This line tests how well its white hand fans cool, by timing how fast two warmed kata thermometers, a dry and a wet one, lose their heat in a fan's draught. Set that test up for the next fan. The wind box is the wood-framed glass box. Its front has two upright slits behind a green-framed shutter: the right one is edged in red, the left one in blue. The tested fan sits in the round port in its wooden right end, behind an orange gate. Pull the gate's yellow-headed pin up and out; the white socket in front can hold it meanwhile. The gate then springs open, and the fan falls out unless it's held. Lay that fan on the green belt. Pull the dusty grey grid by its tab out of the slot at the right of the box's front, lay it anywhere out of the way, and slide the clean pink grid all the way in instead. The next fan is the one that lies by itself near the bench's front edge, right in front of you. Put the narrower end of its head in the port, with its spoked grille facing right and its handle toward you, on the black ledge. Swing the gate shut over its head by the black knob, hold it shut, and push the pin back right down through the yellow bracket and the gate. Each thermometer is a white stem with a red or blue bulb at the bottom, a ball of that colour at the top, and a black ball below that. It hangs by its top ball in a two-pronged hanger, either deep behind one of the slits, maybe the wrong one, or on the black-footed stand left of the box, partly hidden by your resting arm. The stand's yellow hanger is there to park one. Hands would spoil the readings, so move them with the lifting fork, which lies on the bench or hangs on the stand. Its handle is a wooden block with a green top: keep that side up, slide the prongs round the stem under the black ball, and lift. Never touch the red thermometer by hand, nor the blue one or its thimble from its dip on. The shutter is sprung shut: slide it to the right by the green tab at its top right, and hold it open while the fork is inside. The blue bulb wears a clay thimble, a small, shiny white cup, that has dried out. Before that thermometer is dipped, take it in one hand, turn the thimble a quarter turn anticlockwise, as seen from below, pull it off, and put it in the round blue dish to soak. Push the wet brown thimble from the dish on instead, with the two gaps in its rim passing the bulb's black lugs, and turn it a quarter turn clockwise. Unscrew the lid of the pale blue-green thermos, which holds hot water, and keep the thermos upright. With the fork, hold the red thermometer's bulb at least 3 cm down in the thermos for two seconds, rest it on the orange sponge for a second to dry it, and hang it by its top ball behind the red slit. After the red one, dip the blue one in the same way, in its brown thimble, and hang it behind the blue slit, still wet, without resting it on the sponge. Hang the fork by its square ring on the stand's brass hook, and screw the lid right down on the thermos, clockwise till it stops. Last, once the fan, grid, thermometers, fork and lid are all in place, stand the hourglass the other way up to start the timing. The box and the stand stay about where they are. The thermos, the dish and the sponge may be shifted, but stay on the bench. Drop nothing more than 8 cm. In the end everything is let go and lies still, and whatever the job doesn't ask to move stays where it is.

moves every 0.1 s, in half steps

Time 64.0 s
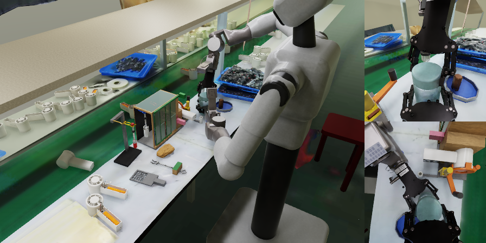C533 R529680579483594469411499546063e615591611 L529691583487514598599500513065e543664439

R500500502502468498490
R500500502500468500490
R500500502500468500490
R500500502502468498490
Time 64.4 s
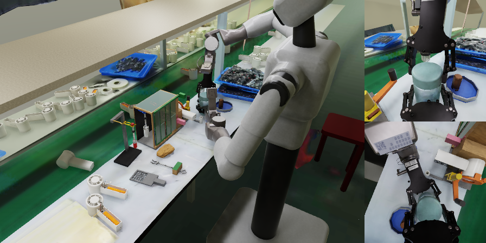C533 R529680579493594466402500520063e610590609 L529691583487514598599500513065e543664439

R500500502502466498490
R498500502500474500490
R498500502500482500490
R498492502502490500490
